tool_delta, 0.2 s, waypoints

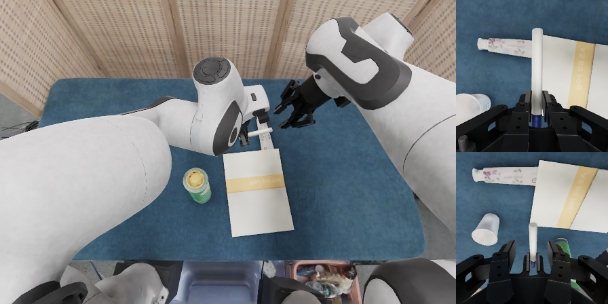R 166 623 338, -49 86 -13, 24 0 -97, 40. L 59 675 308, 25 97 6, 25 0 -97, 13. Camera 861, 2 94 35, 100 -2 0

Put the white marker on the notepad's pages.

R499501501500500500500 L501499498500500498487
